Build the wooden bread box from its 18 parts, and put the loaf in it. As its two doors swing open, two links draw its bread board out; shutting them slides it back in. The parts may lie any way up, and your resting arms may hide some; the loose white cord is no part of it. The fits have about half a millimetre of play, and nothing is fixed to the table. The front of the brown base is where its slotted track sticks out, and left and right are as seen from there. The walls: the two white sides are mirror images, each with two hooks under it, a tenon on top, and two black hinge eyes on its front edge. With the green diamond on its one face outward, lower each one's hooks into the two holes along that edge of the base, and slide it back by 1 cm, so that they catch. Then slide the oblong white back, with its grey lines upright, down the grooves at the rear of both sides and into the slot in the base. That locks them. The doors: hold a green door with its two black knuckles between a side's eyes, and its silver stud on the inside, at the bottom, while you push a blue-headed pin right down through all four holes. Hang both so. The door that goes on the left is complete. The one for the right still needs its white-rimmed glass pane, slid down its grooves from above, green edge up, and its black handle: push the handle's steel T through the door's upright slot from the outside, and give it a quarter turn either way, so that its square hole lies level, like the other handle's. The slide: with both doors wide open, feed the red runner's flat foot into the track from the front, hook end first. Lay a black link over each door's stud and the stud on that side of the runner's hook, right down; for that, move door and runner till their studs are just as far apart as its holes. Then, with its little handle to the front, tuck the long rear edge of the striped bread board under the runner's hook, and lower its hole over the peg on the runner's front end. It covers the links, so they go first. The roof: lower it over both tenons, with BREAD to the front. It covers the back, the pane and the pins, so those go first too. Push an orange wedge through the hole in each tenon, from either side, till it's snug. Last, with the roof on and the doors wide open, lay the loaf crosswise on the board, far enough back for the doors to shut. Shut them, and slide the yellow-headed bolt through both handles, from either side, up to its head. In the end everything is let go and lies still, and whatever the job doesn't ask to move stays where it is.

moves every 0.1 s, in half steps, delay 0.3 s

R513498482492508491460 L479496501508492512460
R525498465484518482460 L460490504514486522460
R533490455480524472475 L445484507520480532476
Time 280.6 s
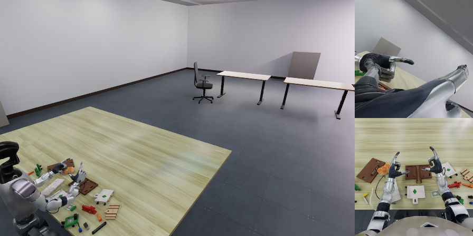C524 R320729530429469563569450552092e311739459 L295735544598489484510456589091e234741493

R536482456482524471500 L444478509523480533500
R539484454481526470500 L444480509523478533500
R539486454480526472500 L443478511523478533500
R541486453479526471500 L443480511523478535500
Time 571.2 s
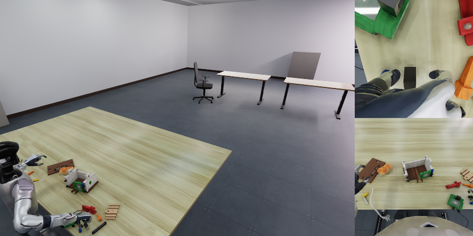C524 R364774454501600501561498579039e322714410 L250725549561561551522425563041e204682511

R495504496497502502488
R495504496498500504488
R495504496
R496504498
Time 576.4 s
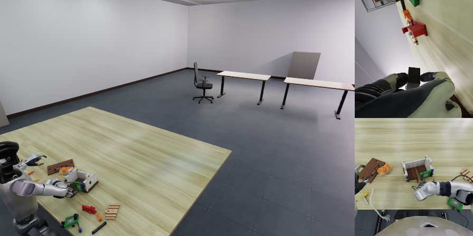C524 R319763503599514489490595530015e324723476 L250725549561561551522425563041e204682511

R487500525485484491490e466472536
R488498526486484490490e466468536
R485498529485482488490
R493502514488490493490
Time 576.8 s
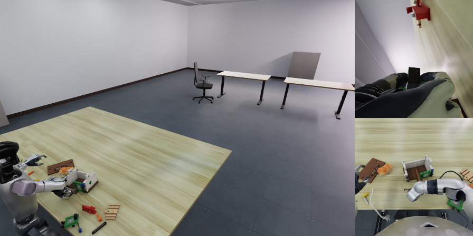C524 R315764507600505502494599515015e316720484 L250725549561561551522425563041e204682511

R494498516492492495490
R490496518494490494490
R491496523494488494490e467480519
R492496521493488493490e466478517
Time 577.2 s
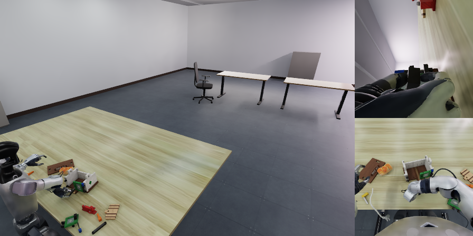C524 R313765510599501510499600506015e310717488 L250725549561561551522425563041e204682511

R492496521493490493490
R495498515494494494490
R499494513
R502494511
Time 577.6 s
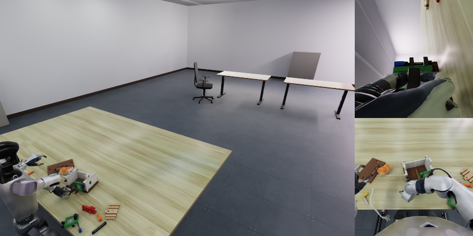C524 R310765513598498518502600501015e306716489 L250725549561561551522425563041e204682511

R499492510
R499492510
R499492510
R500496507
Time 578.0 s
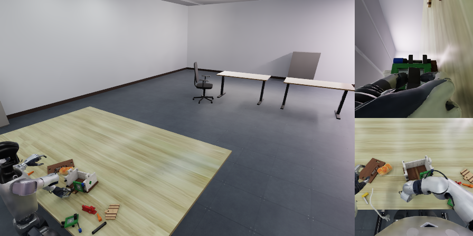C524 R310766513598497519503600498015e304716490 L250725549561561551522425563041e204682511

R500498504
hold
hold
hold
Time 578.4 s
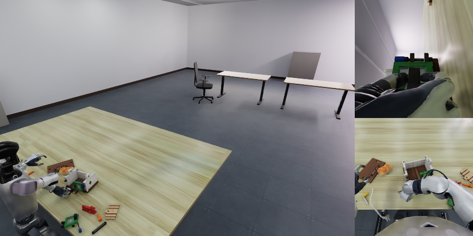C524 R310765514598497520503600499015e303715490 L250725549561561551522425563041e204682511

hold
R503498501
R504498500500504500490
hold
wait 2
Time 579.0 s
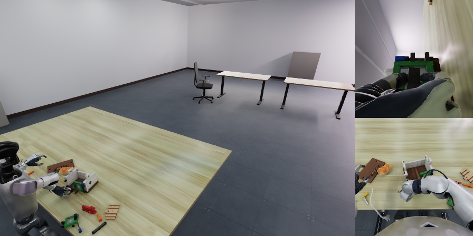C524 R310765514598497519503600500015e303715490 L250725549561561551522425563041e204682511

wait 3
R503500505
R505500511
R506500513
R506500513499500498490
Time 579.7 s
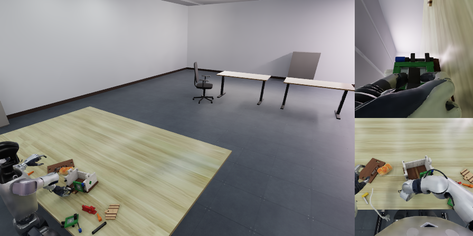C524 R310765514598497518503600500015e303715490 L250725549561561551522425563041e204682511

R506500510
R505500508
R504500507
R504500507
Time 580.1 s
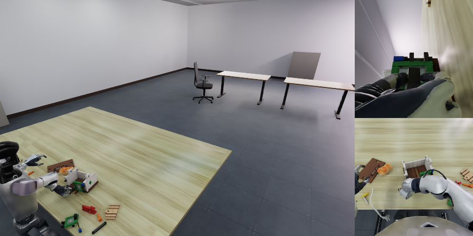C524 R311765516599498516502600499015e302714491 L250725549561561551522425563041e204682511

R504500507
R505502504
R505500504
R503502505
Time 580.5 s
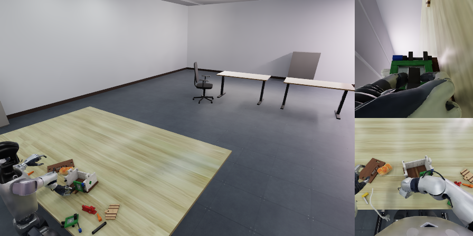C524 R311765516599499515501600499015e300714491 L250725549561561551522425563041e204682511

R503500505
R503498505
R502498503
R503496505
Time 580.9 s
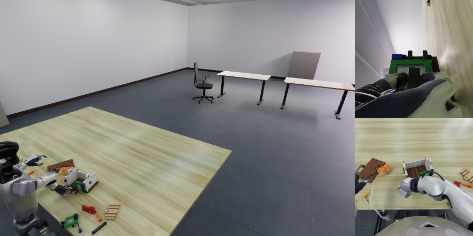C524 R311766517599498516502600499015e300714491 L250725549561561551522425563041e204682511

R505496504
R505496504
R505498504
R506498506
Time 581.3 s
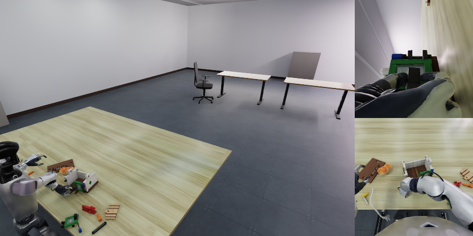C524 R311766517599499515502600499015e299714491 L250725549561561551522425563041e204682511

R506498506
R505498504
R505498504
R503498505
R502498503
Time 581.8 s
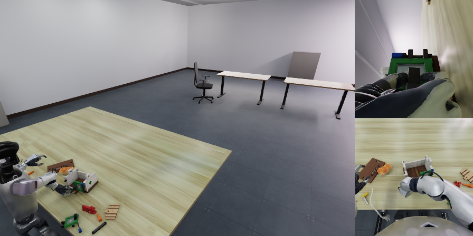C524 R312766518599498516502600499015e299714491 L250725549561561551522425563041e204682511

R502498503
hold
hold
hold
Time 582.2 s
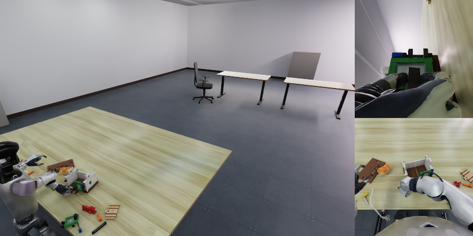C524 R312766518599498516502600499015e299714491 L250725549561561551522425563041e204682511

hold
R503498505
R503500508
R504500510
R505498511
